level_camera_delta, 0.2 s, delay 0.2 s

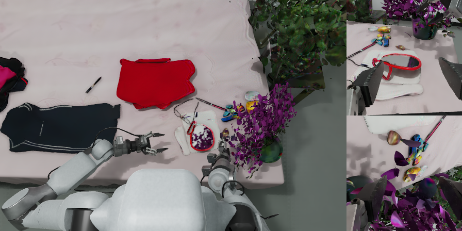R 285 1182 265, 30 67 68, -36 -58 73, 67. L -20 1153 264, 93 30 20, 24 -10 -97, 67. Camera 1354, 2 94 33, 100 -2 0

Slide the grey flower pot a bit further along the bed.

done
